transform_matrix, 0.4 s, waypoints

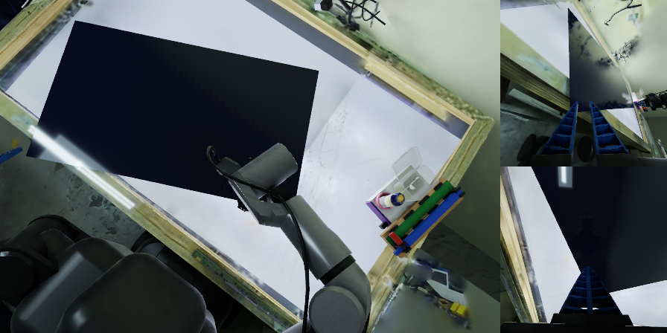R 362 -42 61, 0 0 -100, 100 10 0, 0. L 62 551 59, 89 -19 -41, 20 -64 74, 22. Camera 249 -66 927, 18 9 -98, 60 -80 4
right matrix: -0.095 0.995 -0.002 0.362 0.995 0.095 0.001 -0.042 0.002 -0.002 -1.000 0.061; gripper: 0.000
left matrix: 0.401 0.204 0.893 0.062 0.745 -0.640 -0.188 0.551 0.534 0.741 -0.408 0.059; gripper: 0.022

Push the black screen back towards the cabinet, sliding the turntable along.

right matrix: -0.096 0.995 -0.001 0.362 0.995 0.096 0.001 -0.042 0.001 0.000 -1.000 0.061
left matrix: 0.700 0.064 0.711 0.084 0.347 -0.901 -0.260 0.565 0.624 0.429 -0.653 0.062; gripper: 0.062
